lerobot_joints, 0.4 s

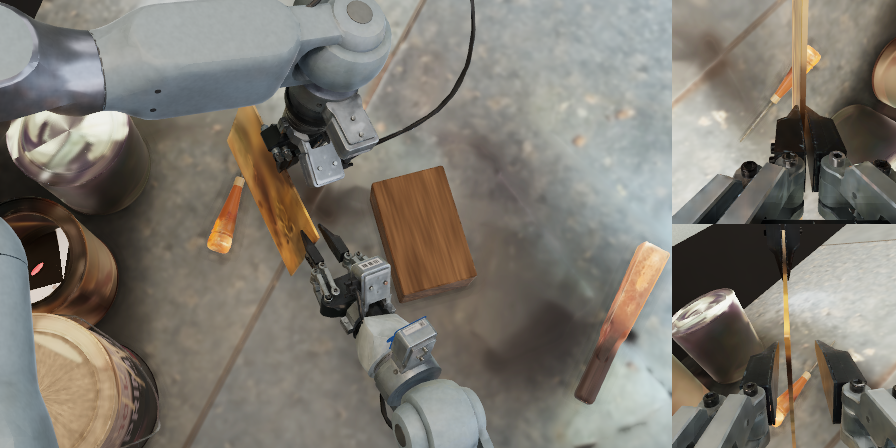R joints -77 72 -6 104 20 -10 -8, 372 111 269, 63 72 -30, 66 -69 -29, 25. L joints -22 -60 79 -81 0 7 86, 441 179 283, -21 21 -96, -66 69 30, 3. Camera 136 3 1329, 24 8 -97, 31 -95 0
{"right_j1.pos": -77.2, "right_j2.pos": 71.6, "right_j3.pos": -6.3, "right_j4.pos": 104.3, "right_j5.pos": 20.3, "right_j6.pos": -10.4, "right_j7.pos": -7.9, "right_grip.pos": 25, "left_j1.pos": -22.5, "left_j2.pos": -59.9, "left_j3.pos": 78.6, "left_j4.pos": -81.4, "left_j5.pos": -0.1, "left_j6.pos": 6.5, "left_j7.pos": 85.7, "left_grip.pos": 3}

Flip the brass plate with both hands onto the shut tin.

{"right_j1.pos": -81.0, "right_j2.pos": 67.8, "right_j3.pos": -4.8, "right_j4.pos": 108.5, "right_j5.pos": 21.3, "right_j6.pos": -9.4, "right_j7.pos": -8.1, "right_grip.pos": 38, "left_j1.pos": -24.1, "left_j2.pos": -60.5, "left_j3.pos": 81.1, "left_j4.pos": -81.4, "left_j5.pos": -2.3, "left_j6.pos": 6.5, "left_j7.pos": 84.0, "left_grip.pos": 0}
